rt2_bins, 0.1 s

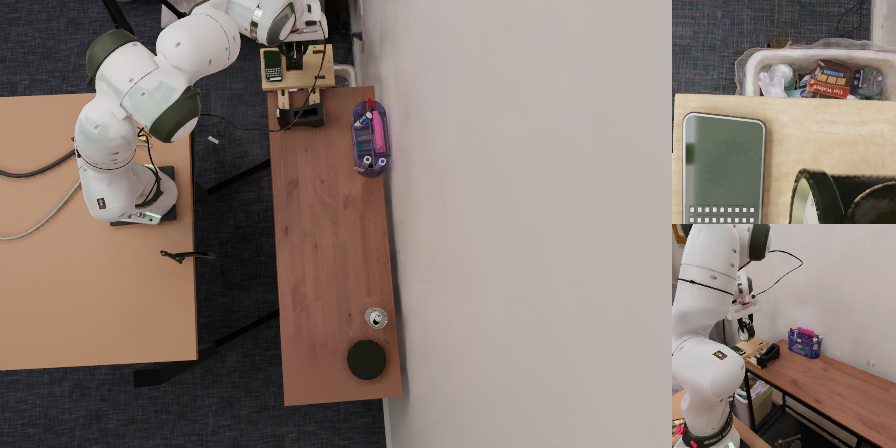R 462 380 163, -1 1 -100, 100 -2 -1, 50. Camera 510 -334 1456, 2 14 -99, 100 -9 1

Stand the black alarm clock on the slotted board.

0 129 128 121 128 128 128 232
